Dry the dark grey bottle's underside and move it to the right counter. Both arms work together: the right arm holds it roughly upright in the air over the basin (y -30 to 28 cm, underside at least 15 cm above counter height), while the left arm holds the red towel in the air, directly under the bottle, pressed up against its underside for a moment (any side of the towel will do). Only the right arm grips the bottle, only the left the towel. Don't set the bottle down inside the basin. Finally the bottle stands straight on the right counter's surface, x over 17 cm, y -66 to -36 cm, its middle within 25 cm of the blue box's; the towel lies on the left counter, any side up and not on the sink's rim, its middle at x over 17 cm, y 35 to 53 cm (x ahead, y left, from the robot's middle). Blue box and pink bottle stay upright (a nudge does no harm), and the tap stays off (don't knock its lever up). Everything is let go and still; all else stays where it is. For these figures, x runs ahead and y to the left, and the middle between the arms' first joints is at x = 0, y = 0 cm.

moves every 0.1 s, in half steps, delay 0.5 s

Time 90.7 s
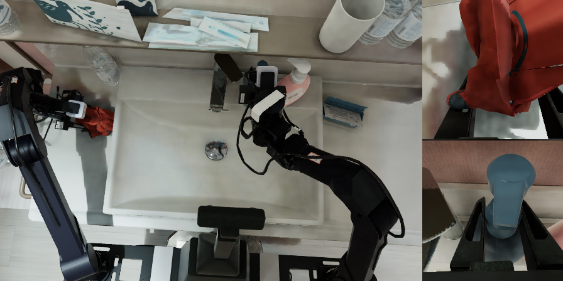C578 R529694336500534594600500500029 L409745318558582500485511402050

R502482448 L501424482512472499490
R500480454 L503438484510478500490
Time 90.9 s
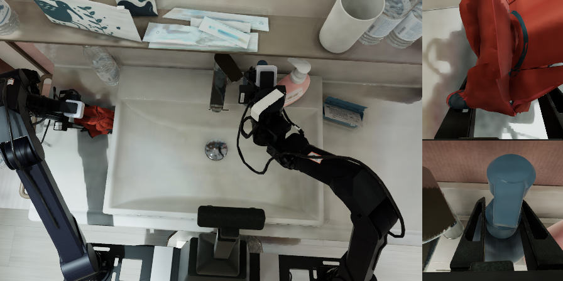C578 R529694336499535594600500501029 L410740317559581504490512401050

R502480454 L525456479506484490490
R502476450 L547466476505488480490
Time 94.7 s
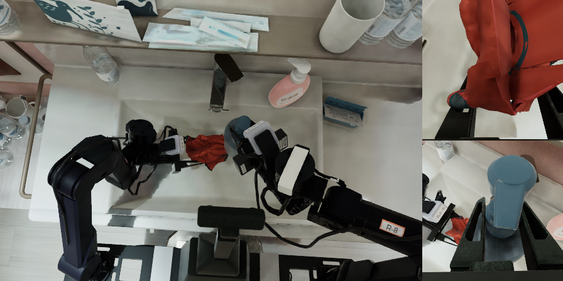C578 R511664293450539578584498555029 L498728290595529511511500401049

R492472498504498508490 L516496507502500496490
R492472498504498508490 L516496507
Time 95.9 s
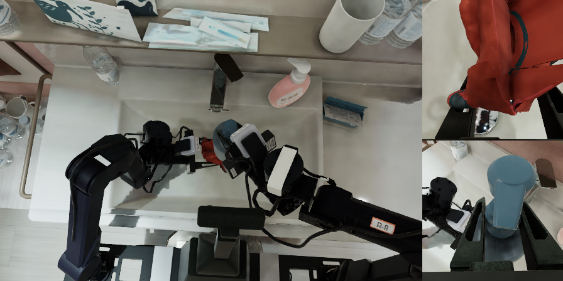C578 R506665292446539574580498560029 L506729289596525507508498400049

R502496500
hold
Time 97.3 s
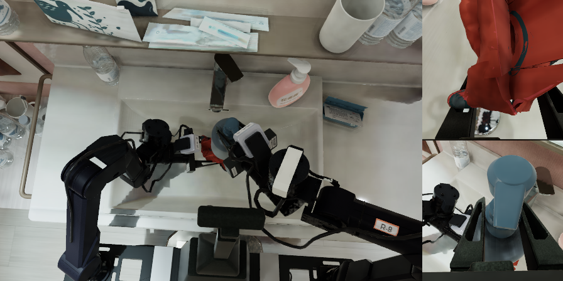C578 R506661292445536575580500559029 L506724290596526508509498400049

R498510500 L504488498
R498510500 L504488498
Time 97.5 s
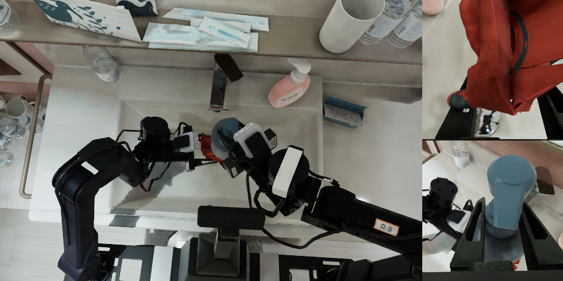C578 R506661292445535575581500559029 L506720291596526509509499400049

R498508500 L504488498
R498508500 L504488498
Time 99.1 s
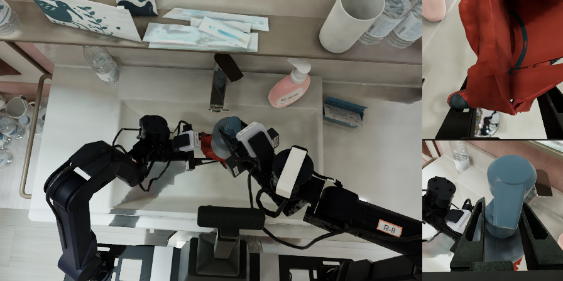C578 R507659292444534576581501559029 L506718290596526508509498400049

R560498503500508500490 L428536507493490514490
R578492504500510502490 L415522514493484516490
R584486508504512506490 L414520510491484518490
R584480508506512510490 L412526506487484519490
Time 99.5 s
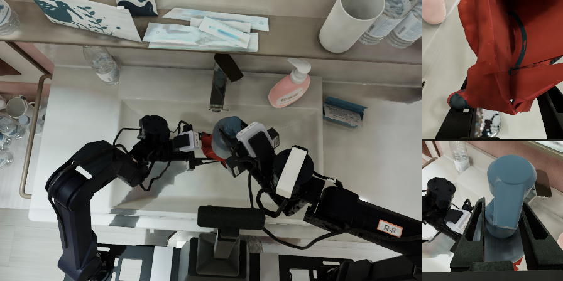C578 R507660292444535576581500559029 L507719290597523507507501400049

R584486506506512510490 L412524506485484519490
R556480505506508510490 L440524503487488515490
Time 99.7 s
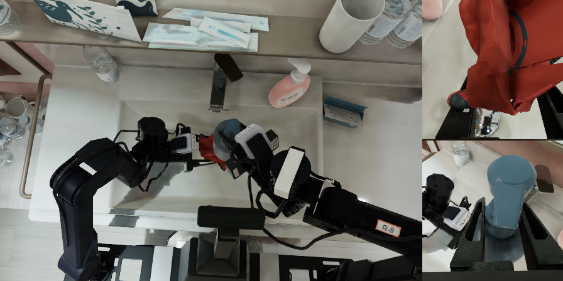C578 R510664291446538575581498559029 L501720290596525509509501400049

R556482505506508510490 L442520503487488515490
R564490507506510510490 L428520503487488517490
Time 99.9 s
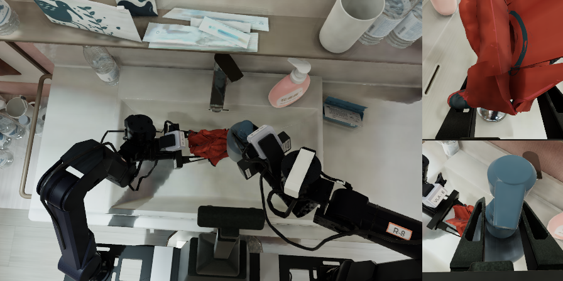C578 R517665292450540577583497556029 L494719293595527513513503401049

R582496508506514508490 L412516510487484517490
R556486507506510508490 L440514509491486512490
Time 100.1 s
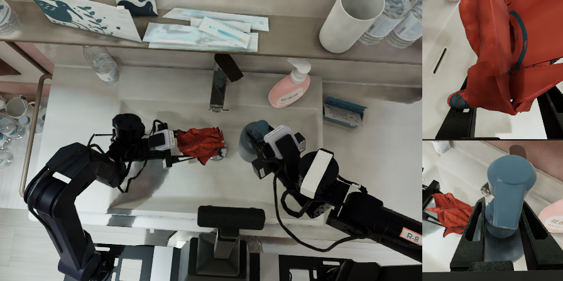C578 R525667292452540578585497553029 L487719294594531516516503401049

R554484505508508508490 L442516507489486513490
R564490507508510510490 L428516505487488515490
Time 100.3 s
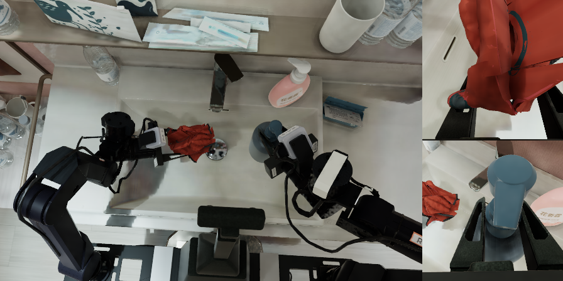C578 R528668292452539578585498553029 L483719294592534517518502402049

R582498508508514508490 L414512510487484517490
R556486505508510506490 L442512507489486513490
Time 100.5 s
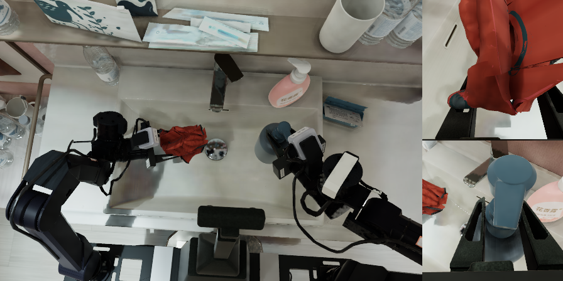C578 R536671293456540580587498549029 L476718294590538520521501402049

R554484505508510506490 L442512503486486511490
R562488505508510508490 L428514501487486513490
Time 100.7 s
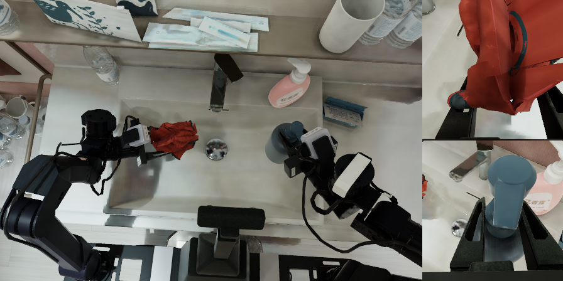C578 R539672293456540580587499549029 L472717295589540522524502403049

R580496508508514504490 L414512508485482515490
R554486505510510504490 L442512503486488511490
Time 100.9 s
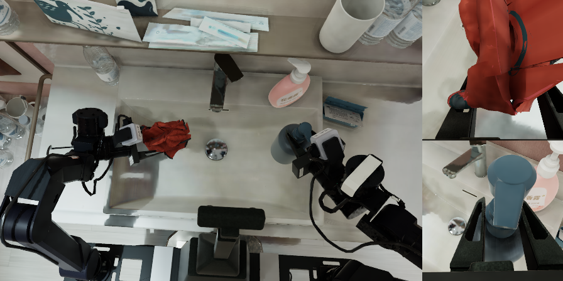C578 R547675293459540582589499545029 L464717297586544525527502404049

R554486507512510503490 L442512503486488509490
R562490507512508505490 L428512501486486511490
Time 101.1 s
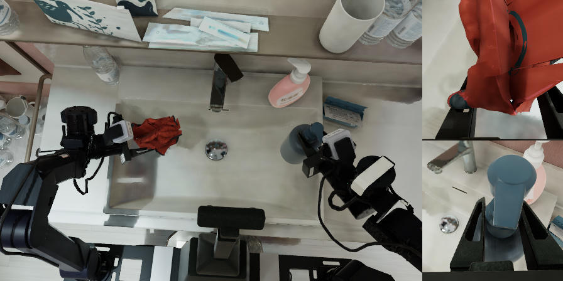C578 R550675293459540582590500544029 L461716297585546527529502404049

R580496508510514502490 L414514506485482513490
R554488505510512500490 L444516501484486509490
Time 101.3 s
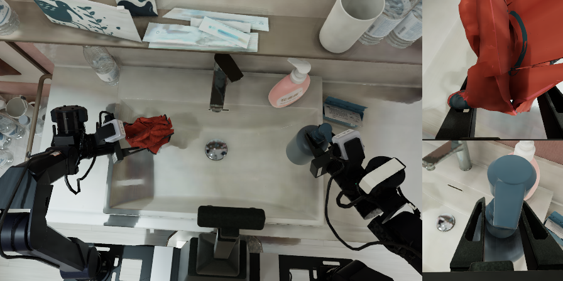C578 R558678294462541583591501541029 L453715299581550530533503406049

R552486506510510500490 L444516499486492509490
R560490505512508501490 L430518497487496513490
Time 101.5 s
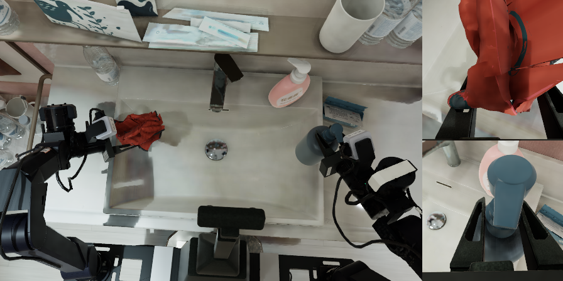C578 R561679294463540584592502540029 L449714299580552531534503406049

R580498508512514499490 L414516502485492513490
R552494506510510498490 L442518499484492507490
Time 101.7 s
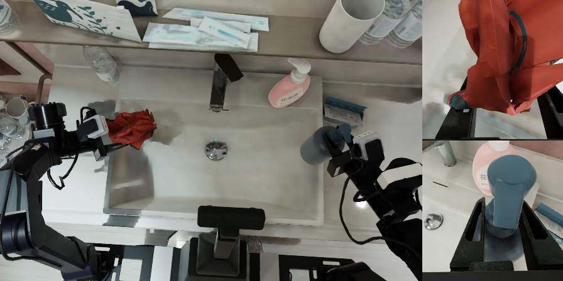C578 R569682294466540585593502536029 L442714301576555534538505407049

R550496508508508498490 L442518497486492507490
R558498507508506500490 L430520495486496511490
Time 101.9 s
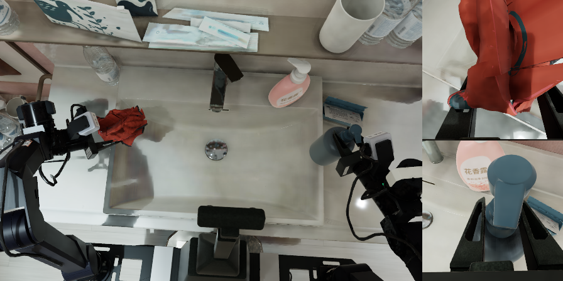C578 R572683294467540586594503535029 L438713301575557534538506408049

R579504510508512496490 L416518498486494511490
R552500508506510496490 L444518495484494505490
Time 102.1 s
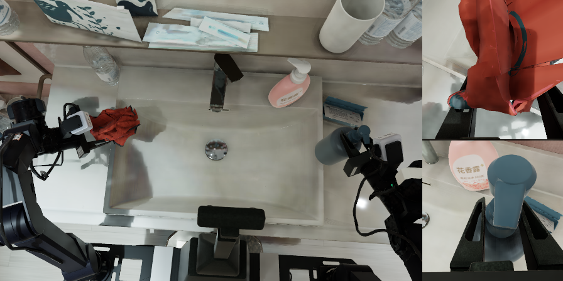C578 R580684295470538588595503531029 L431713303572561534538507408049

R550500506506508498490 L444518493484494507490
R558500507508506498490 L432518493486498509490
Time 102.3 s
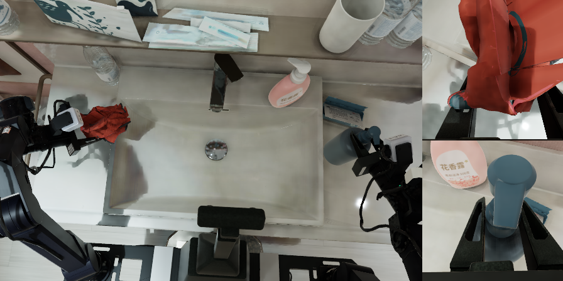C578 R583686295471538588595504530029 L426714304570562534538508408049

R578508508508512496490 L418518496488496511490
R550504506506508496490 L446520493486494505490
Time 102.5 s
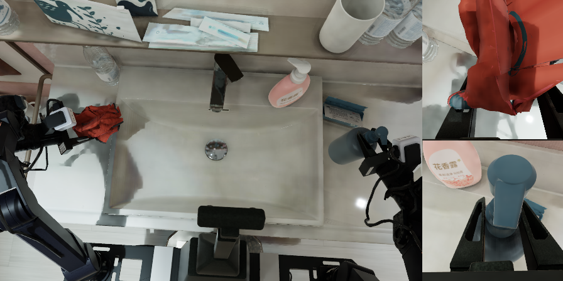C578 R591688295475538589597503526029 L419714305567566534537510408049

R536518504506508496490 L455538490486494507490
R534534504506508496490 L453558490486498511490
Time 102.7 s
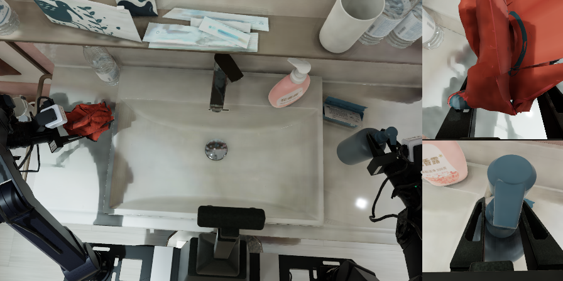C578 R594689295477538589597504523029 L416714305566567534538509408049

R540550504504510498490 L447568490487498513490
R528548503502508500490 L463574488486496509490
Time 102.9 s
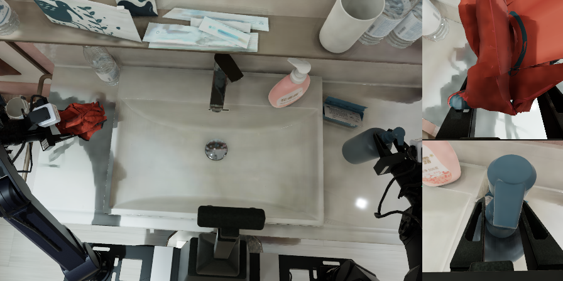C578 R602691296480537591598504520029 L407714307562571533536512407049

R514534503504504498490 L481570485488496507490
R506522504506502498490 L493564478486498503490
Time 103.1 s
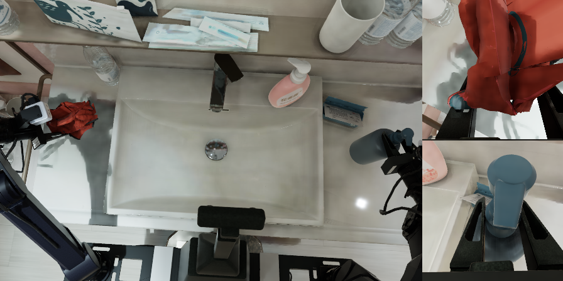C578 R605693296483537591598503518029 L404716307560573533537511408049

R504516504506502496490 L499558476486498501490
R502512504 L499550478486498501490
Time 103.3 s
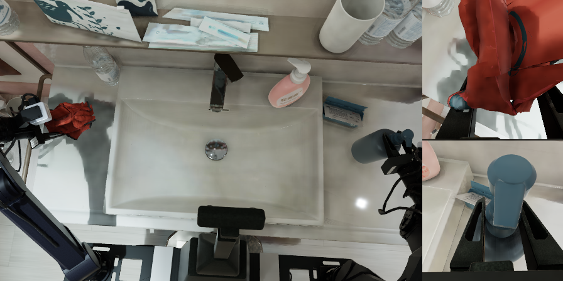C578 R608699296485537592599503515029 L399721308556577532535513407049

R500502504504500498490 L499540476486496499490
R500496506 L499534476486496497490
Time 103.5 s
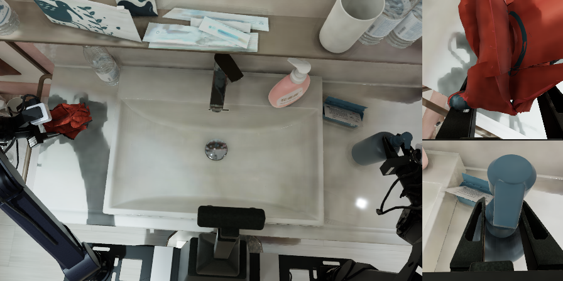C578 R610704296488537592599503512029 L396726310552579533535516408049

R500494506506500496490 L499534476488496497490
R502496506506500496490 L501534476488496497490
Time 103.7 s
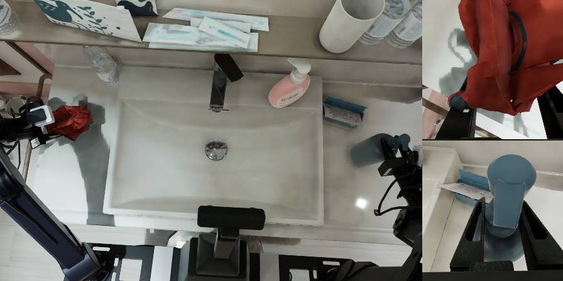C578 R611707296488537592599503511029 L396730310551580533534516407049

R502500504 L501534476486496497490
R500504502 L501536476486496497490
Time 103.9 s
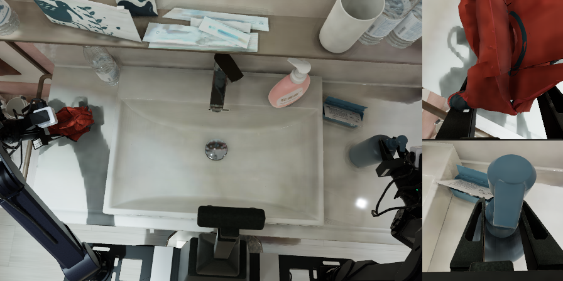C578 R611710296489538592599503511029 L396733310550580532534516407049

R500508502 L501534476486496497490
R500504502 L501528474486496497490
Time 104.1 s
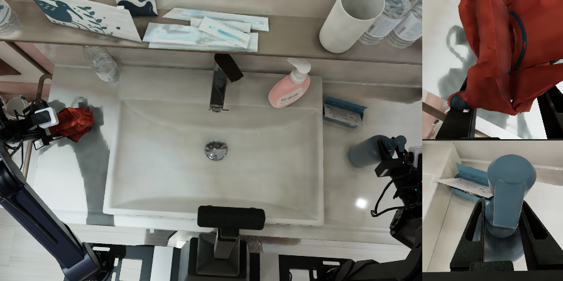C578 R611710296489537592599502511029 L395734310550580533534517407049

L501522476488496497490
L501520476488496497490
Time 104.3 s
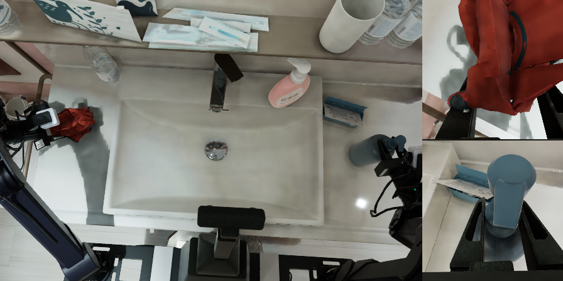C578 R611710296489536593599501511029 L395735310550580532534516407049

L501520476486498497490
L501518476486496497490
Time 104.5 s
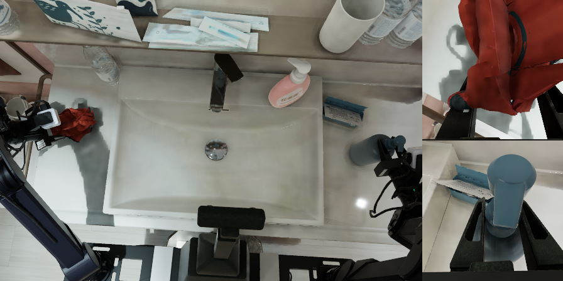C578 R610710296489535593599500512029 L395737310550581532534516407049

L499518476488496497490
L499512482492498498490
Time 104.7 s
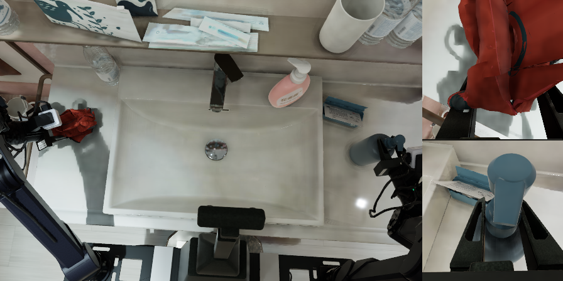C578 R611710297489534593599500512029 L395738310550581532534516407049

L499508488494498498490
L500504494
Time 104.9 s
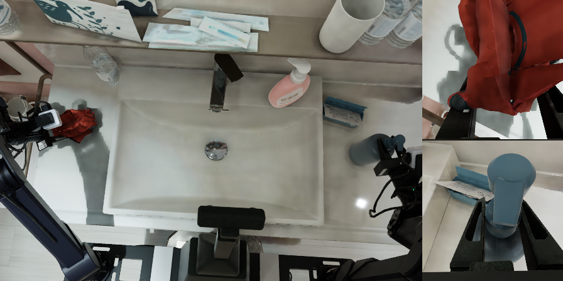C578 R611710297489534593599500512029 L395738310550581532534516407049

hold
hold
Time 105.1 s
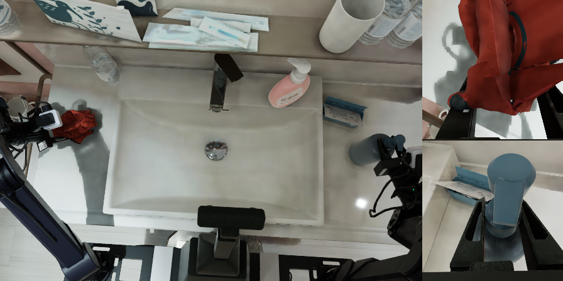C578 R611710297489534593599500512029 L396739309550581531534514407049

hold
hold
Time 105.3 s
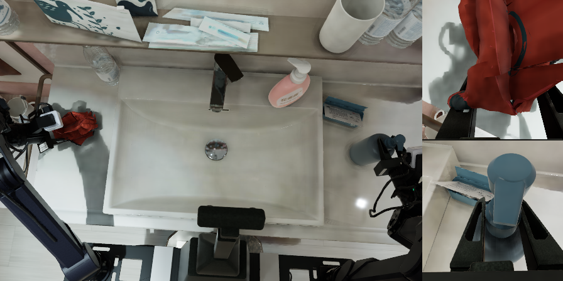C578 R611710297489534593599500512029 L396740307550581529535512407049

hold
hold
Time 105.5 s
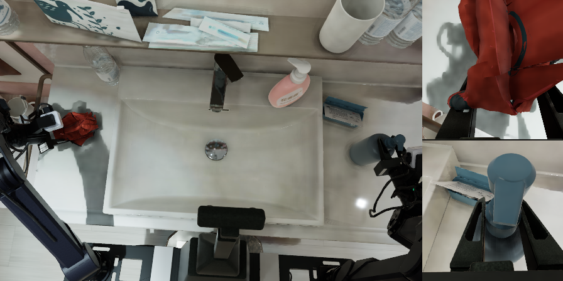C578 R611710297489534593599500512029 L396740307550581529535511407049

R502500500500500500540 L500500500500500500540
R502500500500500500540 L500500500500500500540
R498500500500500502535 L500500500500500500540
R496498500500498502515 L500500500500500500525
L500500500500500500510
hold
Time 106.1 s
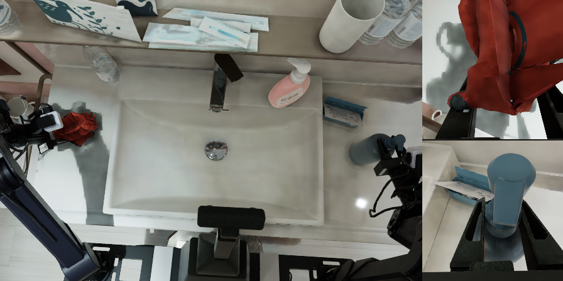C578 R611710297489534593599500511035 L396740307550581529535511407055

hold
hold
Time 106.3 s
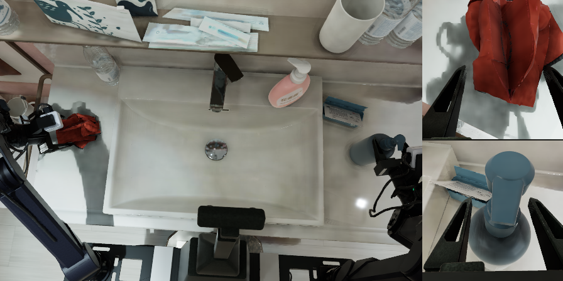C578 R611710297490535593599500511061 L396740307550581529535511407083

hold
hold
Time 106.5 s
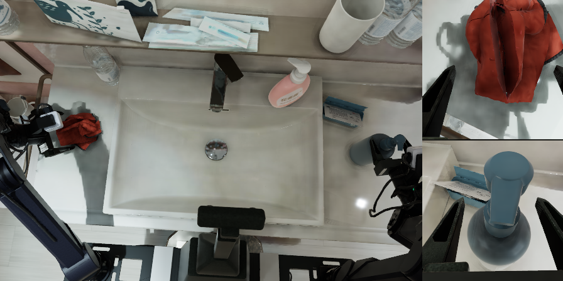C578 R611710297490535593599500511070 L396740307550581529535511407099

hold
R501494484 L492486494
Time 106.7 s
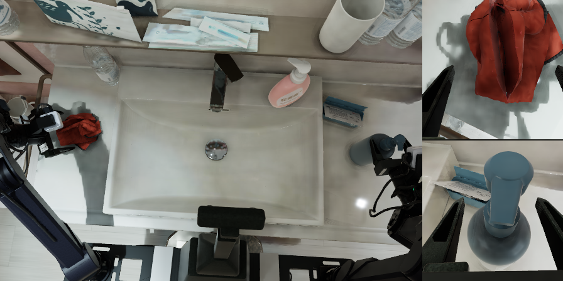C578 R611710297490535593599500511070 L396740307550581529535511407100

R504488468 L484474491
R510478453 L473462489
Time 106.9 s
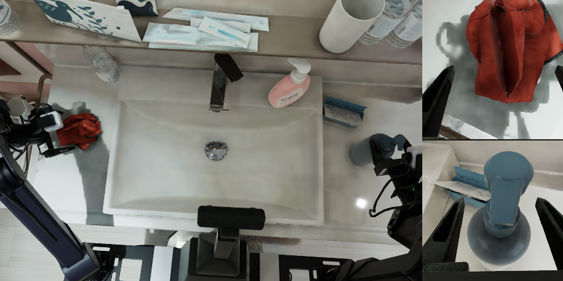C578 R611710297489535593599501511070 L396740307550581529535511407100

R508478452 L472458493
R508480458 L474460495
R505486476 L484476501
R505490480 L488480499
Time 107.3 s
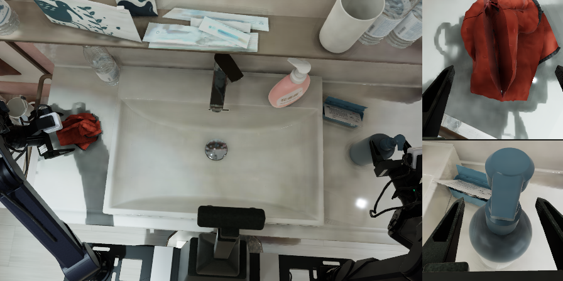C578 R611709294488535593599502512070 L395738305551581527535509407100

R503490478 L490480498
R505490478 L488480499
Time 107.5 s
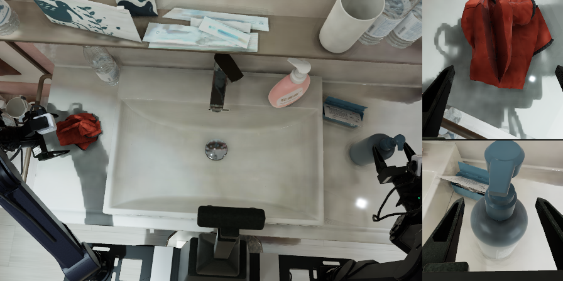C578 R612707290488535593599502512070 L392735303551582527535509407100

R503490482 L490482500
R503492484 L490484500
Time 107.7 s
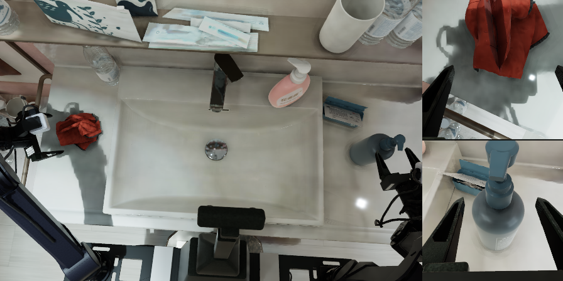C578 R612706287488535593599502512070 L391733303551582527535509407100

R503492486 L490486500
R503492486 L492486500
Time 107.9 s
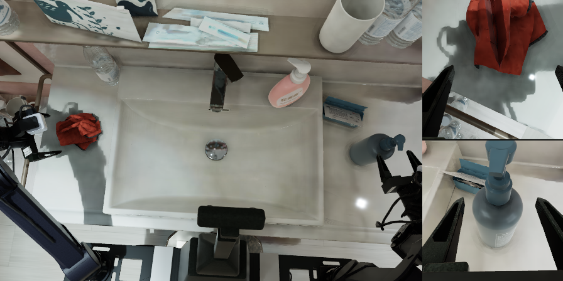C578 R612705285488535593599502512070 L390731302551582527535509407100

R503492486 L492486500
R504494492 L494490500
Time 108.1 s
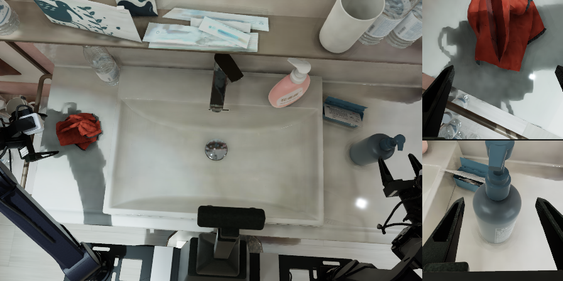C578 R613705283488535593599502512070 L389729302551582527535509407100

R502496496 L496496502
R500498498 L498498504
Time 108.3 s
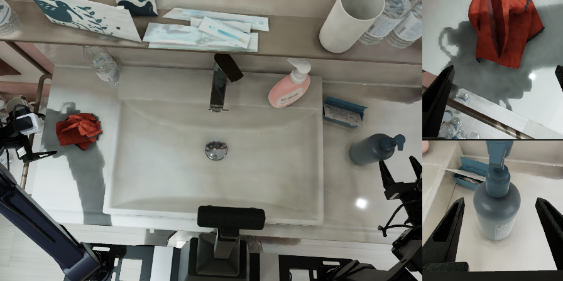C578 R613704281488535593599502512070 L388728302551582527535509407100

L500498504
hold
